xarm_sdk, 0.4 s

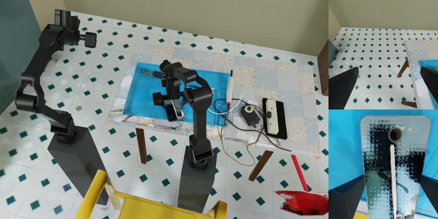R 253 -137 23, -3 -2 -100, 36 -93 1, 76. L 354 298 282, 77 0 -64, -1 -100 -1, 86. Camera -535 -261 1148, 56 12 -82, 20 -98 0
right.set_servo_cartesian([252.8, -136.5, 23.3, 179.7, 1.9, 21.3])
right.set_gripper_position(750)
left.set_servo_cartesian([354.2, 298.0, 281.6, -179.5, -50.0, -1.0])
left.set_gripper_position(850)

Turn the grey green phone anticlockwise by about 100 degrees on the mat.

right.set_servo_cartesian([252.7, -134.3, 23.7, 179.8, 1.4, 38.9])
right.set_gripper_position(345)
left.set_servo_cartesian([354.2, 298.1, 281.7, -179.5, -50.0, -1.1])
